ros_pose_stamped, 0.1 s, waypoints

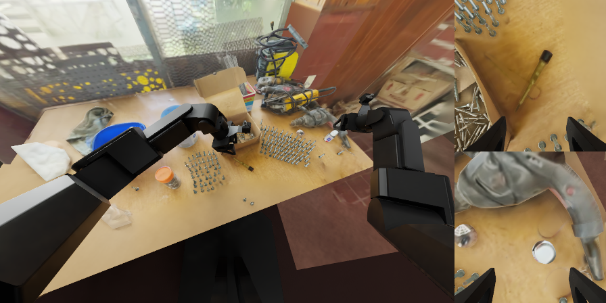R 603 -504 130, 52 -7 -85, -13 -99 0, 63. L 482 -5 144, -7 -50 -86, -99 15 0, 50. Base. Camera 217 26 568, 50 -1 -87, -1 -100 1
right_pose: {position: {x: 0.6029, y: -0.5040, z: 0.1301}, orientation: {x: 0.960, y: -0.063, z: 0.274, w: 0.016}}
right_gripper: {position: 0.0635}
left_pose: {position: {x: 0.4821, y: -0.0045, z: 0.1443}, orientation: {x: 0.628, y: -0.733, z: 0.172, w: 0.197}}
left_gripper: {position: 0.0503}
base: {forward: 0.0000, left: 0.0000, turn_left: 0.000}

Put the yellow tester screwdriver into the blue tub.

right_pose: {position: {x: 0.6029, y: -0.5040, z: 0.1301}, orientation: {x: 0.958, y: -0.066, z: 0.278, w: 0.013}}
right_gripper: {position: 0.0637}
left_pose: {position: {x: 0.4809, y: -0.0048, z: 0.1446}, orientation: {x: 0.630, y: -0.730, z: 0.174, w: 0.199}}
left_gripper: {position: 0.0498}
base: {forward: 0.0011, left: -0.0001, turn_left: 0.000}
